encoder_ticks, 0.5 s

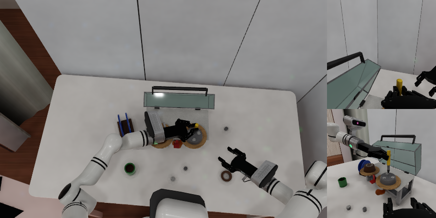R joints 46 69 -48 85 -87 -81 -7, 320 -226 151, 64 64 -43, 71 -71 0, 50. L joints -35 -113 -71 -63 -111 43 -94, 411 -96 219, 30 -91 -28, -95 -31 1, 13. Camera 35 32 1284, 39 -1 -92, 0 -100 1
2571,2838,1497,3012,1064,1123,1971,50,1653,768,1242,1334,786,2541,974,13

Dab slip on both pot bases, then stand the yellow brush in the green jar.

2571,2838,1497,3012,1064,1123,1971,51,1654,759,1266,1359,753,2523,1016,8
